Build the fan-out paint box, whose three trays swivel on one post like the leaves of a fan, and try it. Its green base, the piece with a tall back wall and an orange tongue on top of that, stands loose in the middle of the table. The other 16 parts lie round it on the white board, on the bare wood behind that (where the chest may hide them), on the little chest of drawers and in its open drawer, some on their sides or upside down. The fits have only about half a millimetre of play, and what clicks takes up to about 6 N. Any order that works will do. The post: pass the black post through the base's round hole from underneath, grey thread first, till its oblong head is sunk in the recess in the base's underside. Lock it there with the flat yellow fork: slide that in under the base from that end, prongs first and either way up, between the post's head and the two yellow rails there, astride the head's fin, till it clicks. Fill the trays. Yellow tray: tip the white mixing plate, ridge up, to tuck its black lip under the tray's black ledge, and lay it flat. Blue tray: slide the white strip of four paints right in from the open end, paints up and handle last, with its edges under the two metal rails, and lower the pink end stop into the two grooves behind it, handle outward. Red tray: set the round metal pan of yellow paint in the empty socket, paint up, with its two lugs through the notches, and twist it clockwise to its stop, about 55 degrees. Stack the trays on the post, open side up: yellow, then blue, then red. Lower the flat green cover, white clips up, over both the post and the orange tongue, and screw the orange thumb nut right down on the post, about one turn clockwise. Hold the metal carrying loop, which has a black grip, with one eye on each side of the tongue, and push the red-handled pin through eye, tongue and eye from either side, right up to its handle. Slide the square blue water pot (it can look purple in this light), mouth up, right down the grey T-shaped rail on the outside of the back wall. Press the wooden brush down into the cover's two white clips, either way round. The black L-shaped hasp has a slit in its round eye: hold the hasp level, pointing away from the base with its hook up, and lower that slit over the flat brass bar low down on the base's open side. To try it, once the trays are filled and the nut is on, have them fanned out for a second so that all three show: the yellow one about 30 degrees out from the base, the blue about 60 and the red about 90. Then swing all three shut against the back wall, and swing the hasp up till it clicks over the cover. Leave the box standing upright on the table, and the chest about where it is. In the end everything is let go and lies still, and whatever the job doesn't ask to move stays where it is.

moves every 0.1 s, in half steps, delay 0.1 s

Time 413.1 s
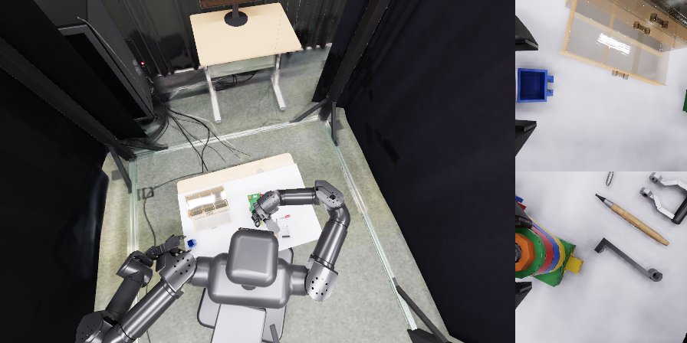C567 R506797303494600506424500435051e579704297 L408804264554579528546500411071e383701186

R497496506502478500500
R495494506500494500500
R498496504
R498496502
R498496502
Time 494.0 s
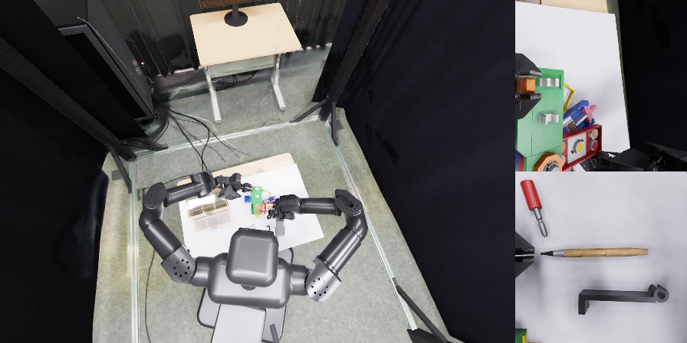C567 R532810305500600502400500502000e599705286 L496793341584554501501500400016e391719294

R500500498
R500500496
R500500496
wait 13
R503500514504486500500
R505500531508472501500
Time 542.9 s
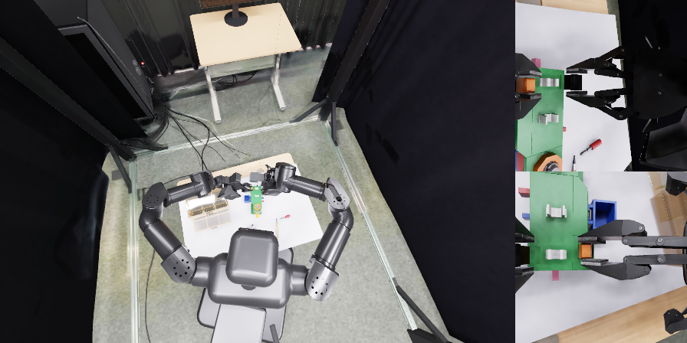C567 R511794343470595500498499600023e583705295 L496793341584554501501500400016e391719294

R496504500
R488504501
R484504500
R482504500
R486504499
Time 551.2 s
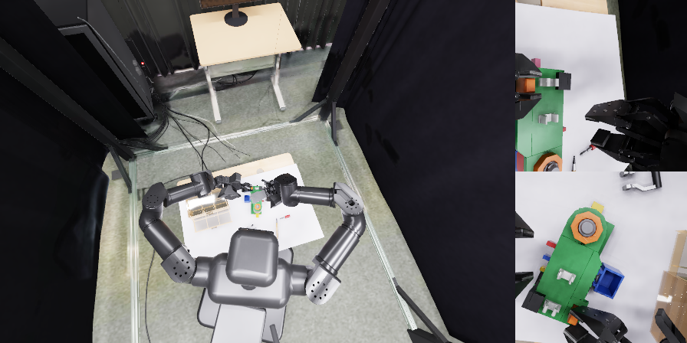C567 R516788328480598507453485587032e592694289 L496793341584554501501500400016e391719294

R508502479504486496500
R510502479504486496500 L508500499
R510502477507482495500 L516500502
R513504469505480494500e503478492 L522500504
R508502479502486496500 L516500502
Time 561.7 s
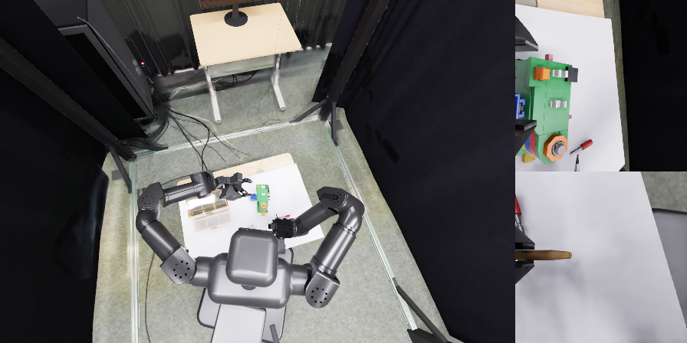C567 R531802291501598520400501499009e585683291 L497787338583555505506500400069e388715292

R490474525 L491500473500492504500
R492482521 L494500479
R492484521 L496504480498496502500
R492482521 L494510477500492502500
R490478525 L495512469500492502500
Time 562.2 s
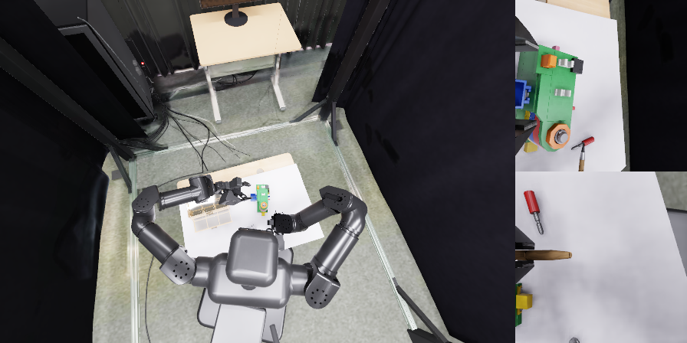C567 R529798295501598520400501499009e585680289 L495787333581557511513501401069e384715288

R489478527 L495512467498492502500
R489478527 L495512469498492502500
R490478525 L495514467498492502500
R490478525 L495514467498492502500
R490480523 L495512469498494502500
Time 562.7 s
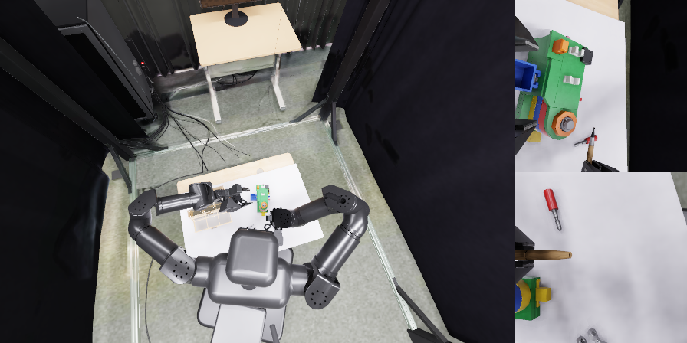C567 R527793300501598520400501499009e585677288 L495790326580558517520500402069e381716285

R489484527 L495512469498494502500
R489486529 L495512469500492502500
R489486529 L495512467500492500500
R487486529 L495512467498492500500
R487488529 L495512469498492502500
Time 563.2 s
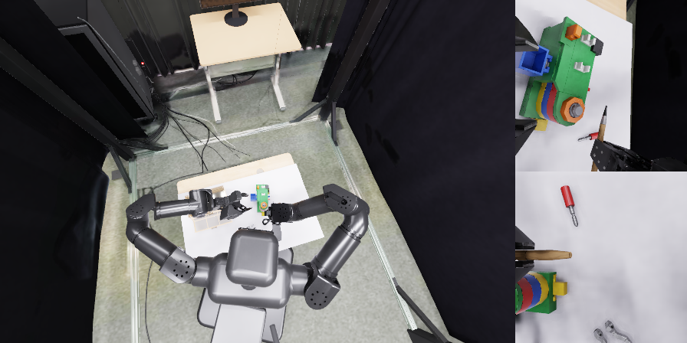C567 R525790306500598521400501499009e584675288 L494792319578559522527501404069e379717282

R487488529 L495512469498492502500
R487488527 L495512467498492500500
R489488527 L495512469498492500500
R489490527 L497510470500492500500
R487492529 L497510470500492500500
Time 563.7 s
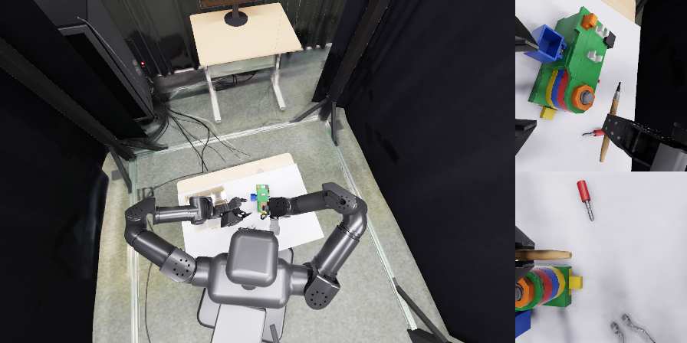C567 R523788312500598521400501499009e582674288 L492794313575559529535501406069e377719279

R487492529 L497512468498492500500
R487494527 L495512469500492500500
R487496527 L495512469500492500500
R485496527 L495512467498492500500
R485496527 L497510468498492500500
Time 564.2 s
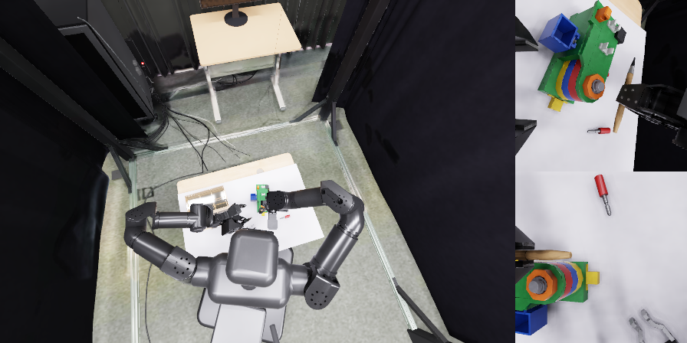C567 R520787319501598521400501499009e580674290 L492797306573559534542501409069e376721276

R486496525 L497510470498492500500
R488498523 L497510472500494498500
R488500523 L495512471500492498500
R488502523 L493514469498492500500
R486502525 L495512467498492500500
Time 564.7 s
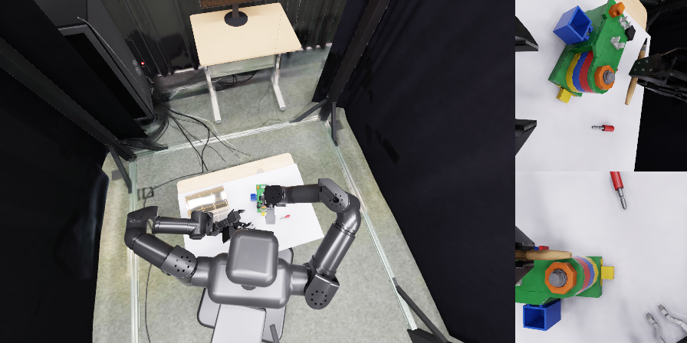C567 R518787325501598521400501499009e577675291 L491799299571558540548501412069e375724274

R486500525 L495512469500492498500
R486500525 L497512468500492498500
R486500523e501518508 L495512467498492500500
R488500521e503520508 L497510468498494500500
R491502513 L500508480
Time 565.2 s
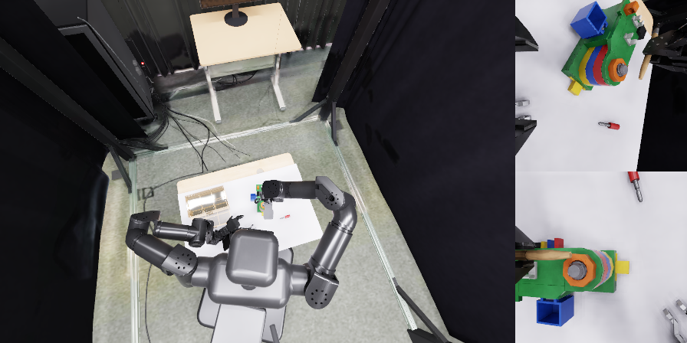C567 R515787331501598521400501499009e575677293 L489802293568557545555501416069e375728272

R493502511 L500508482500496498500
R491502513 L498506484500494498500
R490502515 L496510478498494500500
R490502515e504518504 L498508480
R491502511e508520505 L498508480500496498500
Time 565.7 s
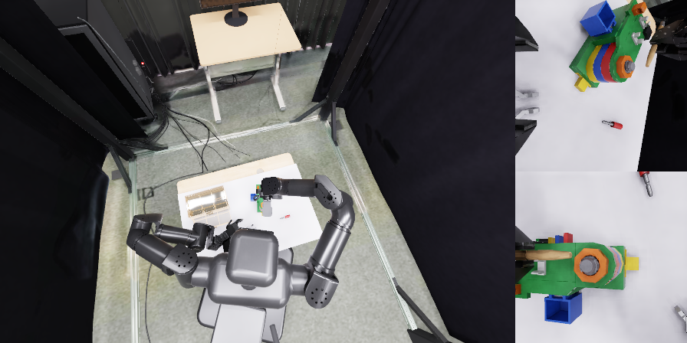C567 R514787334501598521400501499009e574680294 L489803289567557548558501418069e376730271

R491504511 L498506484
R493502509 L498508484498496500500
R495502510 L497506486
R493500509 L497506486500498500500
R493500507 L497504490500496498500
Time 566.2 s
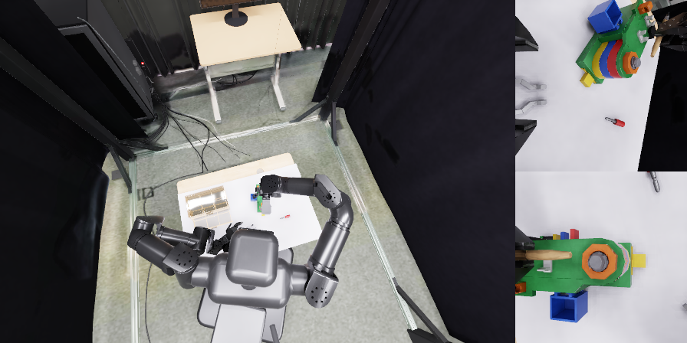C567 R513788337501598521400501499009e574683295 L489804285566556551561501420069e376732270

R493500507e508516503 L499504490
R493502505e510518503 L499506490
R493502505 L499506492
R496502504 L499504494500498500500
R495500506 L499504494
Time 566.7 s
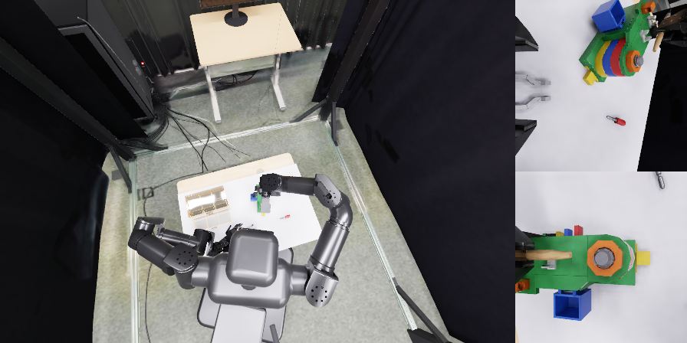C567 R513788338501598521400501500009e574685296 L488805284565555552562500422069e376734270

R496500504 L499504492
R496500504e508512501 L497504494500498500500
R496500504e510514501 L499504494
R496502504 L499504494
R496500504 L499504494500498500500
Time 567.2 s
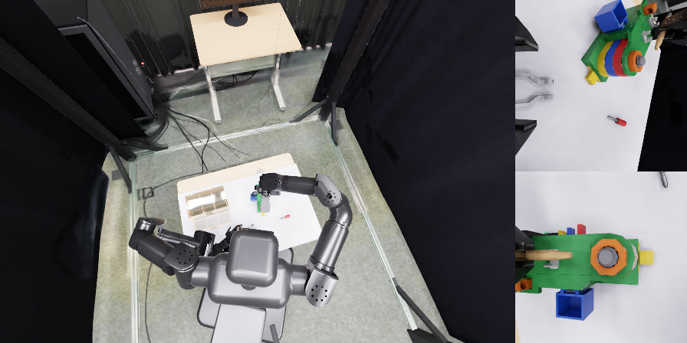C567 R512789339501598521400501499009e575687296 L488805282565555552563500422069e377735269

R496500504 L499504494
R496500504 L499504492
R496500504 L499502494
R496500504 L498502496500498500500
R496500504e508514501 L498502496
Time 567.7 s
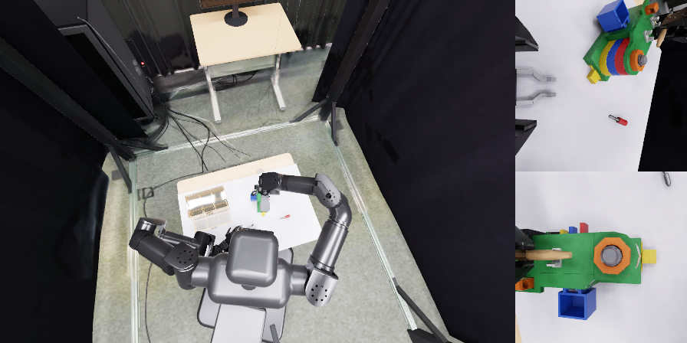C567 R512789340501598521400501499009e574687297 L488806281564555554564500423069e377735269

Re510514501 L498504496
L498502498
hold
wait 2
R498506500500500502492
R498512498
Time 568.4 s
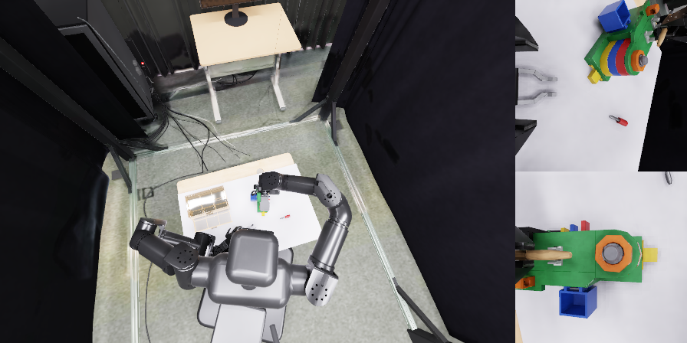C567 R511789340500598521400500499009e575689297 L488806281564555554564500423069e377736269

R498512496
R500508496
R500504498
hold
hold
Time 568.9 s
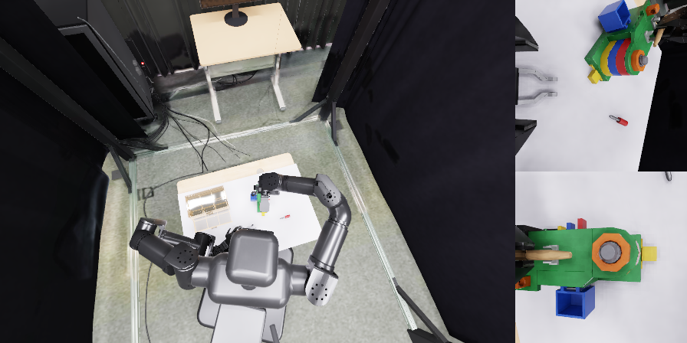C567 R511790340500598521400500499009e575690297 L488806281564555554564500423069e377736269

R500508498
R500512498
R500516498
R500516498
R500514498
R500516498
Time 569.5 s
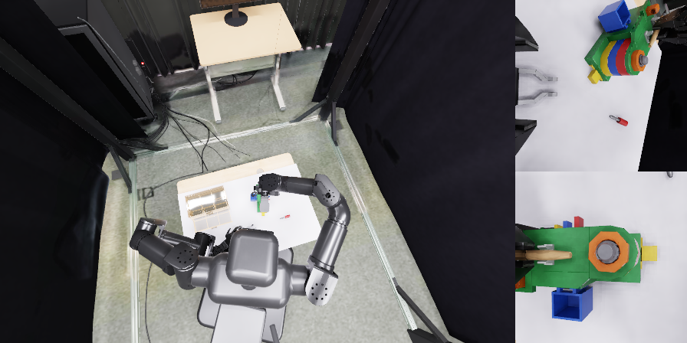C567 R511793340499598521400500499009e575692297 L488806281564555554564500423069e377736269

R502518498e506520503
R500516498e506520501
R500510498
R500510496
R502510496
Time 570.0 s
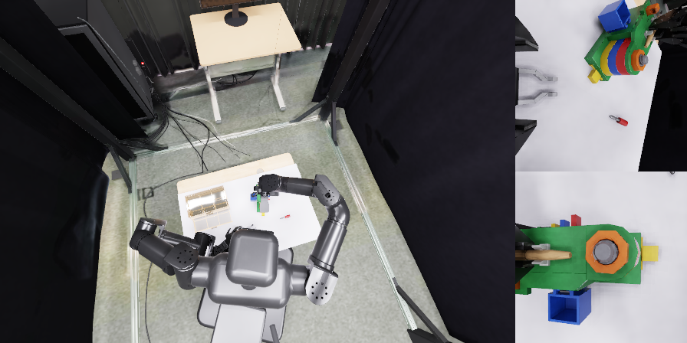C567 R511794340499598522400500499009e575694298 L488806281564555554564500423069e378736269

R502510496
R502510496
R502510496
R502510496
R502510496
R502510496
R502510496
R502510496
R503510494
R502510496
R502508496500500500514 L504512500500500500491
R502506496500500500510 L508524503500500500490
R500504496498500500507 L511528507500500500493
L511526507
R500498500 L508524505
R498496500 L502524504
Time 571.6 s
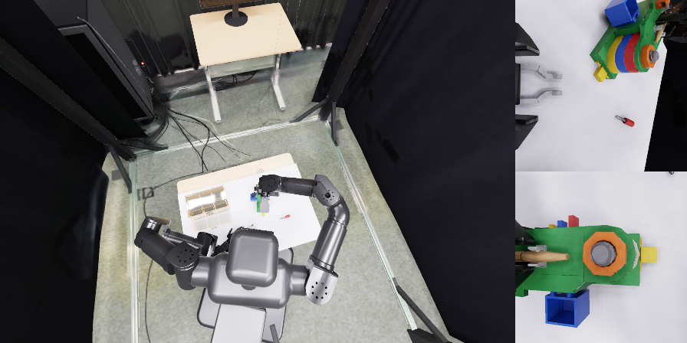C567 R511795340500598521400500499018e576694298 L490812281564555553564500423061e380740271

R498494502 L500522504
R498486502 L502510502
R498480502e510502497
R498478502e510500497 L504498502
R498484500 L504498500
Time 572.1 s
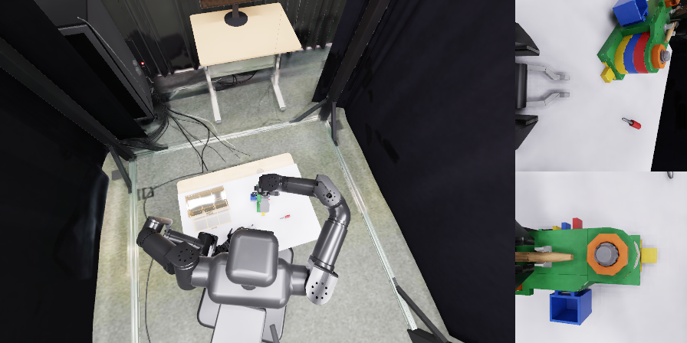C567 R511792340500598521400500499018e576694297 L490815281564555554564500423061e381741272

R498488498
R498486502
R498486502
R500486500
R500486500
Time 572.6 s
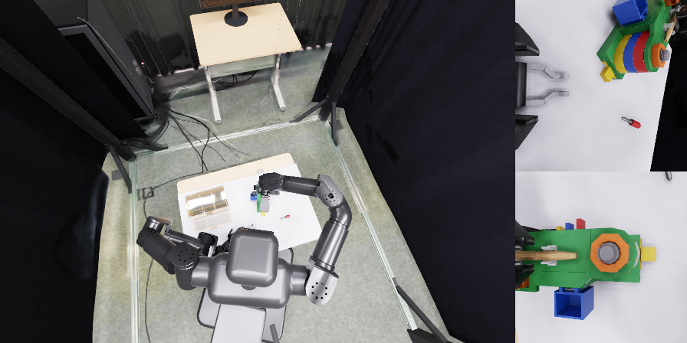C567 R511790340500598521400500499018e577693297 L490815281564555554564500423061e382741272

R500486500
R498488502
R498490502
R498490502
R500490502
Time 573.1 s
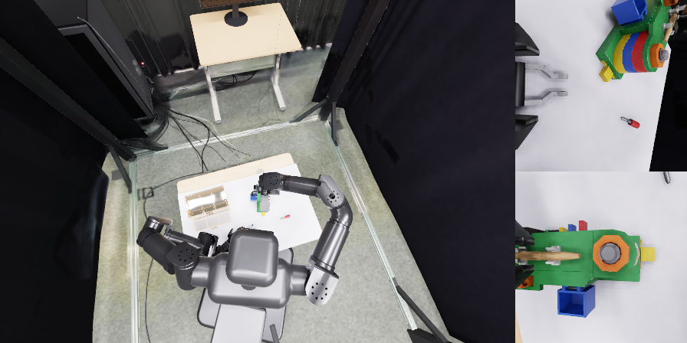C567 R511788340499598521400500499018e577692297 L490815281564555554564500423061e382741272

R500490502
R500490500
R498490500
R498492500
R500492500
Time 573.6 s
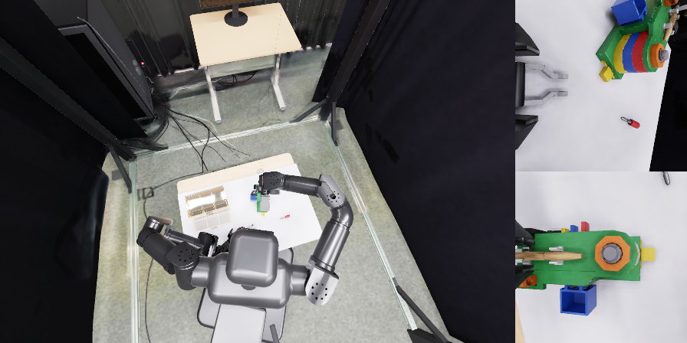C567 R511787340500598521400500499018e578691296 L490815281564555554564500423061e382741272

R500492500
R500490502
R498490502
R498490502
R500494502
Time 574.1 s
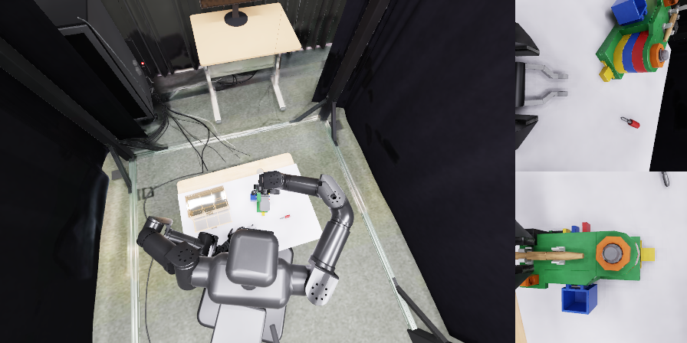C567 R511786340499598521400500499018e578691296 L490815281564555554564500423061e382741272

R500496500
hold
hold
R500496502
R500496502
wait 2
L500500500500500500460
L500500500500500500460
L500500500500500500460
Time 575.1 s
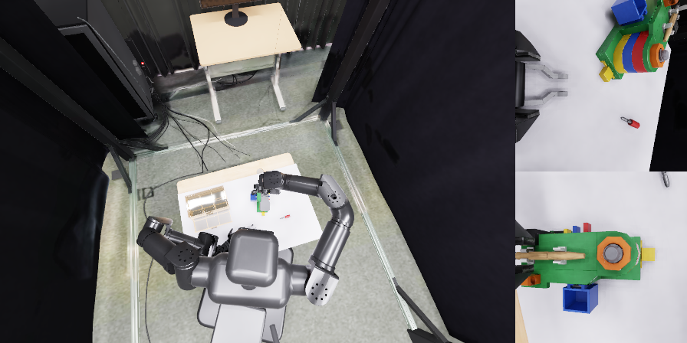C567 R511785340499598521400500499018e578690296 L490815281564555554564500423045e382741272

L500500500500500500460
L500500500500500500460
L500500500500500500460
hold
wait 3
R509500493500508502500 L500500500500500500526
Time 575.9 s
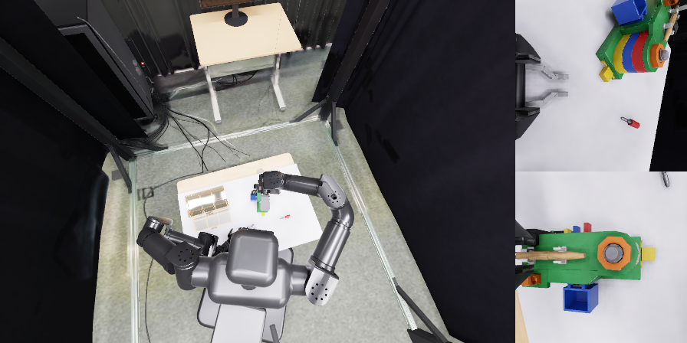C567 R511785340499598521400500499018e579690296 L490815281564555554564500423045e382741272

R519502486498514504500 L500500500500500500526
R524504480495516506500 L500500500500500500523
R517504486496512504500 L500500500500500500508
R517508486496512504500
R520512482496516504500
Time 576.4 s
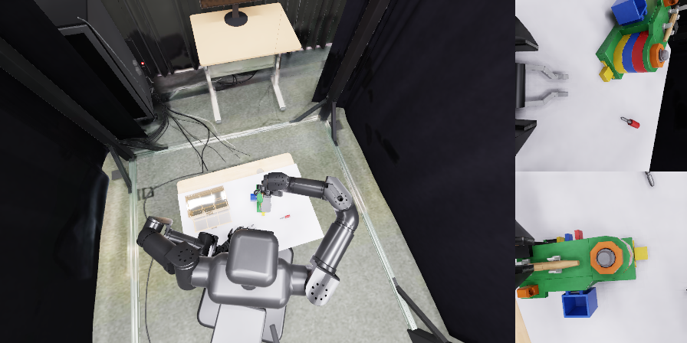C567 R515785337498598519401496511018e584691293 L490815281564555554564500423070e382741272

R524516478496518504500
R524516478495516506500
R524516478493516505500
R524516478493518505500
R524516478494518503500
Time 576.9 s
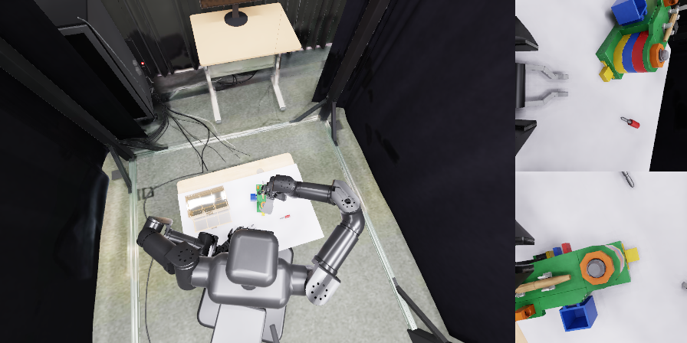C567 R521787333496599516404492527018e591693290 L490815281564555554564500423070e381741272

R522516478494518503500
R520516480496516504500 L500490504
R520516482496514504500 L499478508500502500500
R518514482496512504500 L501470510
R516512481496512504500 L501470510500504500500
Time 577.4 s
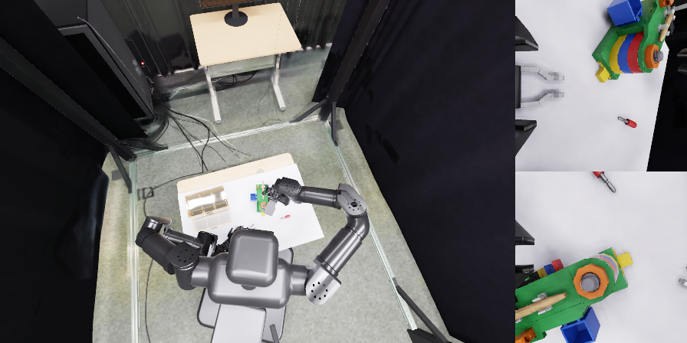C567 R527790330496599514409490541018e596695287 L490812283564555553564500423070e380739272

R516512481496512504500 L501470508
R513512487496510504500 L499478508
R511512489496508502500 L501482514500504500500
R511510487496508502500 L500486522500508502500
R511510485496510502500 L501484528500508502500
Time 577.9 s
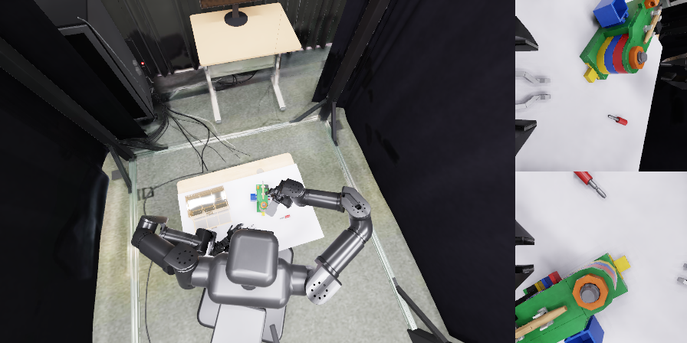C567 R530791327494599512414489549018e600696284 L490806285567556550560500420070e378734272

R513512487496510502500 L501482526500506502500
R511512487498508502500 L501482528500506502500
R513512487498510504500 L501482526500508500500
R511510485496510504500 L499482528502508500500
R509510489496508502500 L498488522
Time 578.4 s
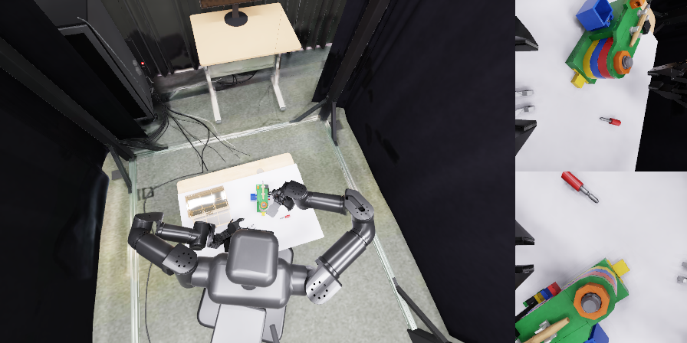C567 R533793325493599510419489557018e603697282 L491803292569557545554500416070e376729273

R509508489498506502500 L500486522500504502500
R511510487496508502500 L502486522498508502500
R513512485496510502500 L501482528500508500500
R511510487496510502500 L499484528502508500500
R511510485496510502500 L499484528502506500500
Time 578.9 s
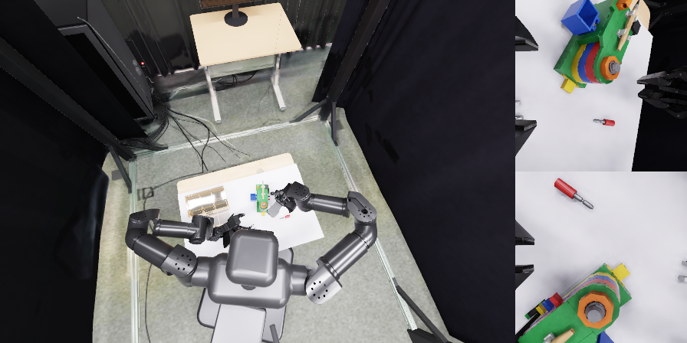C567 R536794323492599508423489563018e605699280 L491799297572557540549499413070e375725273

R511510487496510502500 L499484528500506502500
R511512487496508502500 L499484528500508502500
R509510489498506502500 L498488524
R509510489498508502500 L498490524502504500500
R511510487496508502500 L500488522500506500500
